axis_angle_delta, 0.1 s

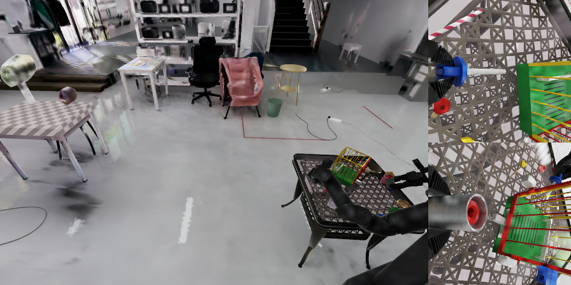R 347 -143 88, 45 56 -69, 75 -66 -6, 41. L 515 246 45, 21 -58 -79, -94 -33 -1, 12. Camera -163 1197 1055, 77 -23 -59, -29 -96 0

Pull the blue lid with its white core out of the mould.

right position: 0.0 0.0 0.0; rotation: -0.92 -0.37 0.14 0.1; gripper: 0.0
left position: 0.1 -0.1 -0.6; rotation: -0.38 0.48 0.79 1.0; gripper: 0.0
